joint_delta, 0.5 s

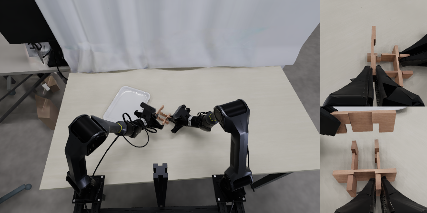R joints -2 121 -42 -48 -45 15, 354 -69 18, 45 69 -56, 83 -56 -2, 5. L joints -44 110 -44 -11 -25 2, 345 15 65, 65 -46 -60, -56 -83 2, 5. Camera -164 -11 928, 55 0 -84, -1 -100 -1

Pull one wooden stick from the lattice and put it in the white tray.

R500500500500500500495 L527478501549512475495
